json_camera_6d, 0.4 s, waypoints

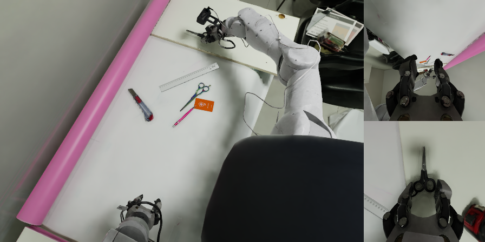R 115 -417 1108, -57 -9 82, 51 -82 27, 55. L -108 256 709, 6 -10 99, -89 -45 1, 40. Camera 917, 0 -38 -92
{"right": {"position": [0.115, -0.417, 1.108], "rotation": [-0.644, -0.568, -0.513, 0.508, -0.818, 0.270], "gripper": 0.055}, "left": {"position": [-0.108, 0.256, 0.709], "rotation": [-0.444, 0.888, 0.117, -0.894, -0.449, 0.012], "gripper": 0.040}}

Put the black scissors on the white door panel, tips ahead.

{"right": {"position": [0.115, -0.414, 1.118], "rotation": [-0.635, -0.574, -0.518, 0.516, -0.813, 0.268], "gripper": 0.015}, "left": {"position": [-0.108, 0.256, 0.709], "rotation": [-0.444, 0.888, 0.117, -0.894, -0.449, 0.012], "gripper": 0.040}}
